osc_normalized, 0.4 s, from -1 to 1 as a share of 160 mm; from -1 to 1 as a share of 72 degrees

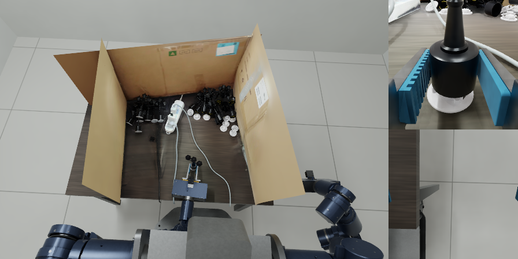R 311 -421 164, 32 2 -95, 4 -100 -1, 92. L 383 50 36, 98 -9 -19, -9 -100 2, 31. Camera 76 50 1221, 40 0 -92, 5 -100 2

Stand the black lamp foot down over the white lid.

[0.000, 0.000, 0.000, 0.000, 0.000, 0.000, -0.99, 0.004, 0.002, -0.008, 0.000, 0.000, 0.000, 0.56]
